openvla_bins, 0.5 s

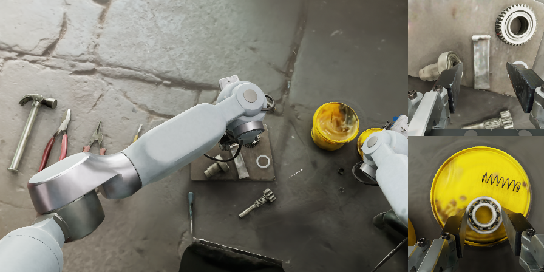R 451 45 1242, 26 3 96, 77 59 -23, 38. L 83 24 1178, 4 28 96, 96 -27 4, 47. Camera 1187, 0 -37 -93

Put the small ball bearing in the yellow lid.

128 127 127 128 127 126 126 129 135 140 130 134 124 100
